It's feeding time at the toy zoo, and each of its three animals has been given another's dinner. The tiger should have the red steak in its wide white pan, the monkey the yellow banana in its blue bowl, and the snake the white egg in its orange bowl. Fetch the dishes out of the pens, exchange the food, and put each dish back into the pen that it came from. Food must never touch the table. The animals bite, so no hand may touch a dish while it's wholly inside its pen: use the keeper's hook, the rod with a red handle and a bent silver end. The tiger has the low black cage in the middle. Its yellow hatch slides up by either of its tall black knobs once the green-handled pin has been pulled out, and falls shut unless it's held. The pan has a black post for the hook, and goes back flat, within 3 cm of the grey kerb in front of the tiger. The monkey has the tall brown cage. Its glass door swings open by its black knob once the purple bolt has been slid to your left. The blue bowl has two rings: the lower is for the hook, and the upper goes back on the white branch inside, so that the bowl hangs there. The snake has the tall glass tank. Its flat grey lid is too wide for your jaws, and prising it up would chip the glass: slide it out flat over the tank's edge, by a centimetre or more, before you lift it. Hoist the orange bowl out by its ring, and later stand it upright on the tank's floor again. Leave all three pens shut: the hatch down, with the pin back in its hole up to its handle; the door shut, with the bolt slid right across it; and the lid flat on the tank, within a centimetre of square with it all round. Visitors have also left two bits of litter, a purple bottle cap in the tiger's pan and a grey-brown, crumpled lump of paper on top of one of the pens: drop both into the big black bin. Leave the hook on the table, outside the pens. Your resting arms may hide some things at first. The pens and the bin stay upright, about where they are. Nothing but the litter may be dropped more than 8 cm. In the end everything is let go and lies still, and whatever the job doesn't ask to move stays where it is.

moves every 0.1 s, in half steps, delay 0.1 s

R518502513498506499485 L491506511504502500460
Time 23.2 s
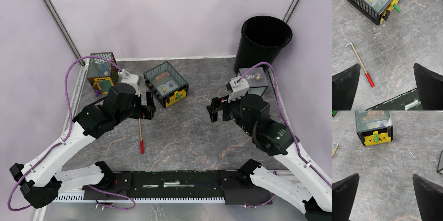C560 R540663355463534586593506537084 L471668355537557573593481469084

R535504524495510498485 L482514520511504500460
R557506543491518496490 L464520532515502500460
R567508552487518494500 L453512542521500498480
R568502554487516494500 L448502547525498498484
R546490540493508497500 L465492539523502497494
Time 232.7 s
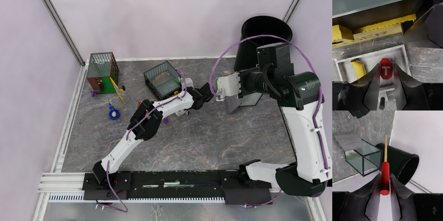C560 R556639364468568565485428568014 L514735399476571567594501534029

L503496497
L503496497
L503496497
L504486500
L506476501502500496500
L510452493505500494500
L515430487506500492500
L522402461506500492500
L528372438507500490500
L521346424507502490521
L521356439510502487521
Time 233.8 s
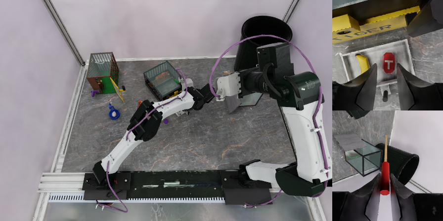C560 R556639364468568565485428568013 L515732394475571565594502534031

L501356444511500490515
L462390459510500493500
L425420462507500499500
L404440466506502501500
L440440488511502494500
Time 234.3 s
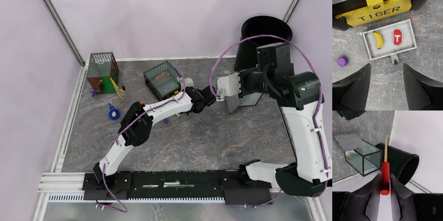C560 R556639364468568565485428568014 L508716381477572566595502531049

L448438503513504490500
L443446505513504490500
L419456494511506496500
L435452497510504493500
L443444501510506492500
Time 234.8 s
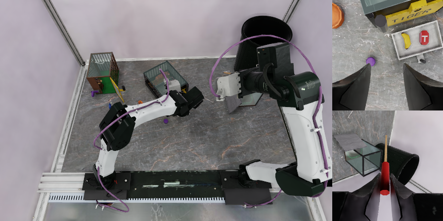C560 R556639364468568565485428568014 L493713378478571567596502529049

L443448501510508492500
L423460490507510494500
L438462492507508494500
L441458495508508493500
L443462496508510493500
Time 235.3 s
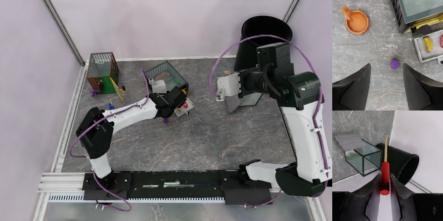C560 R556639364468568565485428568014 L480708377481569570596500527049

L425472491506510496500
L439472495506508496500
L444474499507510494500
L442484502507512494500
L423496501506512496500
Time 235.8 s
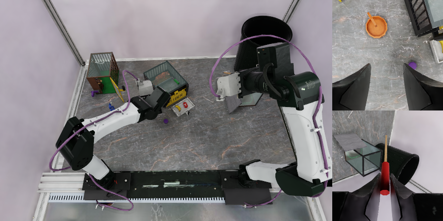C560 R556639364468568565485428568014 L467707375483569570597500524049

L442490502506510496500
L448486508509512495500
L451490511509514495500
L431502508508514497500
L444496508508512497500
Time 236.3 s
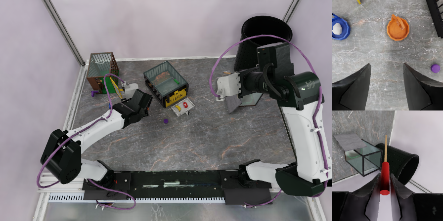C560 R556639364468568565485428568013 L452710373484569570598501522049

L449492510509514495500
L450492513511516496500
L433498512508516497500
L449494512510514498500
L456490515511516496500
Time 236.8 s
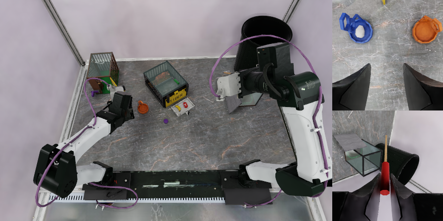C560 R556639364468568565485428568014 L434713372484570570598501521049

L462492516512518497500
L455494513510516498500
L461492513512516499500
L476486515512516499500
L488484517512516497500
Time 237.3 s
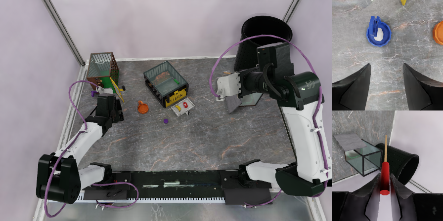C560 R556639364468568565485428568014 L424716372487570570599501517049

L493482516512514497500
L493482516512512497500
L492482514512510499500
L492482514512508499500
L492482514512508499500
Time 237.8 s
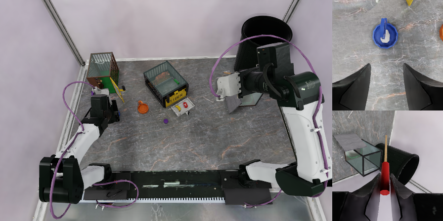C560 R556639364468568565485428568014 L421716372489570571599501514049

L492484514512508499500
L493484515512508499500
L498482514512508497500
L504480515512506497500
L507480514512506497500
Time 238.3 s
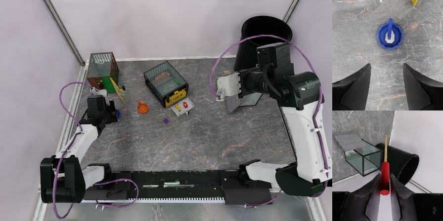C560 R556639364468568565485428568014 L418717372490570571599501513049

L507480514512506499500
L507478514512504499500
L505480513510504498500
L504486511507502499500
L502494505
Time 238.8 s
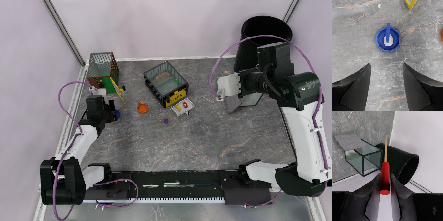C560 R556639364468568565485428568013 L419715374492567574599500511049

L501496503
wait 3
L500508511500504500500
L501516522502508501500
L497532540504512502500
L494548552504516502500
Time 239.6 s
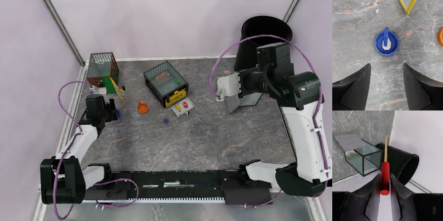C560 R556639364468568565485428568014 L419716377494565576600499508049

L495540541502512501500
L496528544504508502480
L498512548508504501480
L496508549508502501485
L496512544
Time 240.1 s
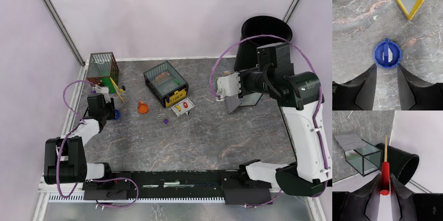C560 R556639364468568565485428568014 L418724383497566575600500504030

L498506539504502500500
L499502537
L498502534
L498500534
L497496531
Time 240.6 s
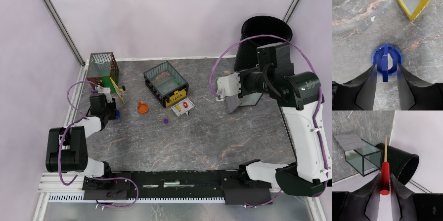C560 R556639364468568565485428568014 L418728385497567574600500503030

L498496528503500499500
L498498523
L498498523
L498498519
L498494519
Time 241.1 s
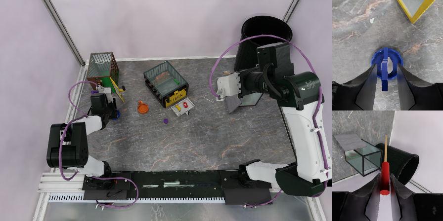C560 R556639364468568565485428568014 L418730386497567574600500503030

L498492519
L499492517
L499492517
L498492514
L499492513
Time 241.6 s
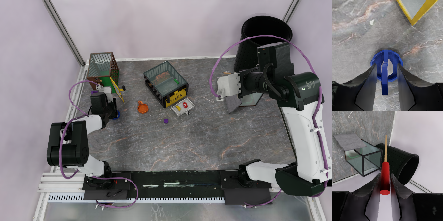C560 R556639364468568565485428568013 L418729388498567575600500503030

L499496506
hold
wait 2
L501504498497500501500
L500508496
L501516494494500499500
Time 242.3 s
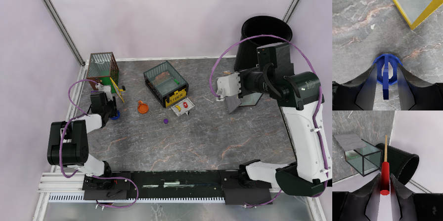C560 R556639364468568565485428568014 L418729389498566575600500503030

L500520491491500500500
L500520491491500500500
L500520491493500501500
L500518491493500501500
L500520491491500500500
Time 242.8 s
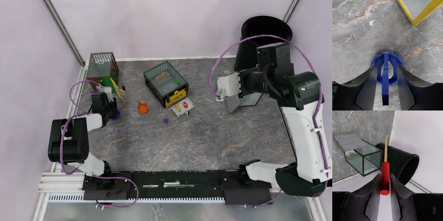C560 R556639364468568565485428568014 L418732388498568573600500503030

L500520491491500500500
L499516493494500499500
L501510494
L501506494
L500504496497500501470
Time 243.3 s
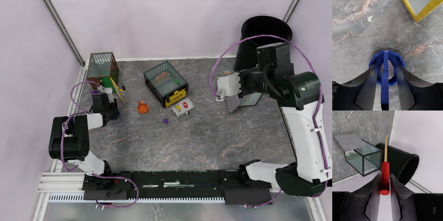C560 R556639364468568565485428568014 L418734387498570571600500503030

L500504496497500501470
L500504496497500501481
L500504496497500501482
L500504496497500501482
L500504496
L500504496
L500504496
L500504496
L500504496
L500504496
L500504496
L500504496
L502504496
L502502496
L502502496
L502504496
L502504496
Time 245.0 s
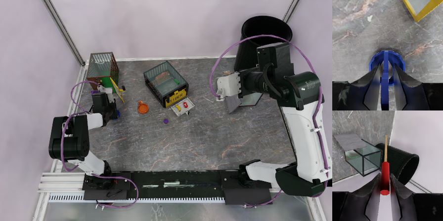C560 R556639364468568565485428568014 L418734387498571571600500503019

L502502496
L500502496
L499502497
L499502497
L499502497
L500502496
L499502497
L499502497
L502502496
L502502496
L502502496
L499502497
L498494499503498499490
L499484502504498500490
L499470506509500500490
L500458509513500499490
L499452513515500500490
L502448521520500500490
L501464507511500500490
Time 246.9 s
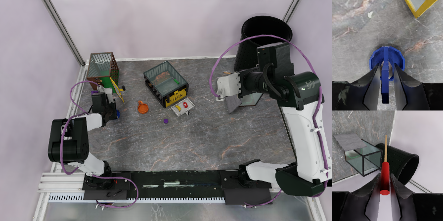C560 R556639364468568565485428568013 L418732385498571570600500503019

L502478490503500499490
L501480474496500500490
L501476463494500499490
L502470451491500500490
L502468442489500500490
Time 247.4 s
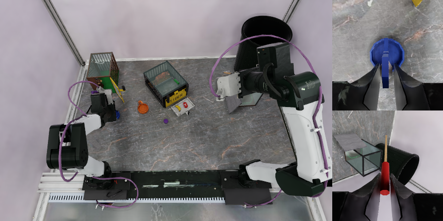C560 R556639364468568565485428568014 L418731380498576565600500503019

L499448438491496500490
L496430437493494501490
L507410459505480502490
L519394487520468505490
L545408518529458504490
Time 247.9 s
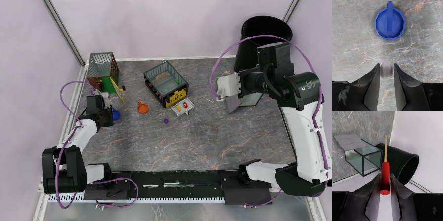C560 R556639364468568565485428568014 L418721368494580560600502507019

L564430533534454502490
L554452535530454501490
L554456540533450499490
L556450542535446500490
L555448544538450499490
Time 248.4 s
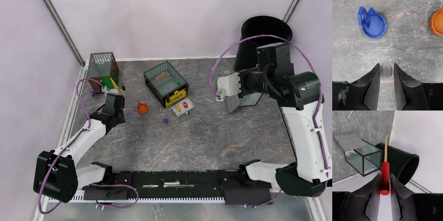C560 R556639364468568565485428568014 L432714369478573565597507524019

L564454542540448498490
L562462539542444499490
L552468534538448497490
L560478531540450498490
L558486528540448498490
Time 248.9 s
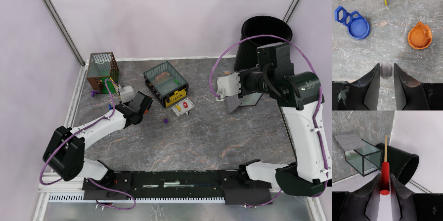C560 R556639364468568565485428568014 L447712373462563568590506544019

L551488527538454499490
L560494527537458501490
L558494526535462500490
L562490528535464500490
L559504535531472499490
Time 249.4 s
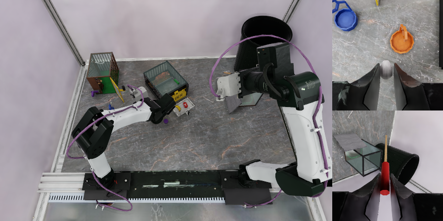C560 R556639364468568565485428568013 L460714377448554566579502561019

L545510538529478500490
L528508536524484500490
L507510534520490500490
L491508531515494500490
L483506532515498500490
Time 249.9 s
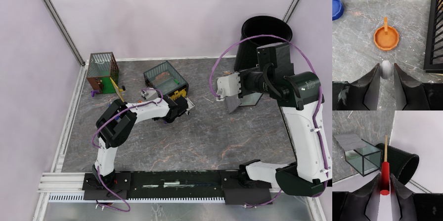C560 R556639364468568565485428568014 L468720381441550564573498568019

L482510531513498501490
L474514528511498505490
L478510525509498504490
L479512523509500504490
L480510520509500504490
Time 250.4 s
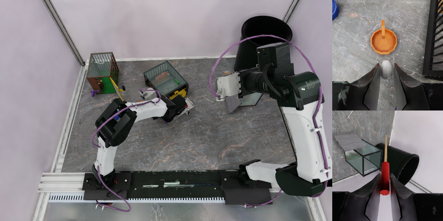C560 R556639364468568565485428568014 L466722384442549565573496568019

L484510521508498501490
L487506525508496497490
L489504524508496497490
L489502519507496499490
L492504514506498501490
